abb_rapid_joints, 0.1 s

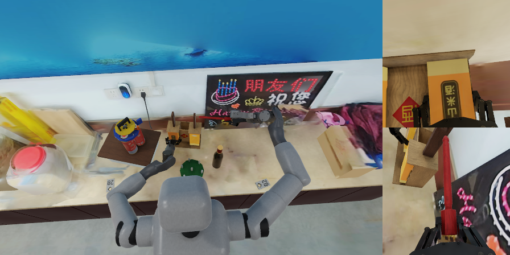R joints 81 55 -79 -60 32 -10 59, 606 -256 275, 44 66 -61, 86 -11 50, 25. L joints -43 29 66 -85 106 -19 -46, 606 96 73, 82 -9 -57, 11 99 0, 71. Camera -85 -13 1249, 55 -1 -83, -5 -100 -2
T_ROB_R: MoveAbsJ [80.7,54.6,-79.3,-60.0,32.3,-10.2,58.5], vmax, fine, tool0;
T_ROB_R: g_MoveTo 24.6;
T_ROB_L: MoveAbsJ [-43.2,28.7,66.1,-84.6,105.5,-19.2,-46.0], vmax, fine, tool0;
T_ROB_L: g_MoveTo 71.3;

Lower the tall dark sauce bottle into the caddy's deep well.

T_ROB_R: g_MoveTo 0.0;
T_ROB_L: MoveAbsJ [-41.8,31.4,65.6,-90.4,104.0,-20.4,-49.2], vmax, fine, tool0;
T_ROB_L: g_MoveTo 72.4;
